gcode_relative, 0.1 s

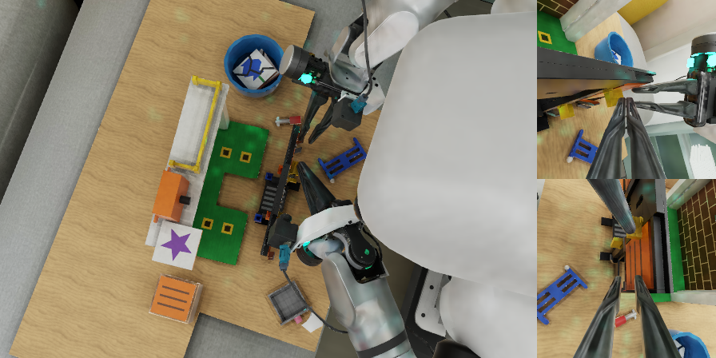R 222 -94 132, 19 73 -66, 93 8 35, 12. L 212 -38 139, 68 -69 -25, -21 -51 84, 3. Camera 202 130 955, 6 -17 -98, -94 -34 0

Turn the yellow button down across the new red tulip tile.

T1 G91 G1 X-0.2 Y-0.3 Z0.3 A0.0 B0.0 C0.0 S12.1
T2 G91 G1 X-2.7 Y4.7 Z1.5 A1.7 B-1.5 C-0.4 S17.0
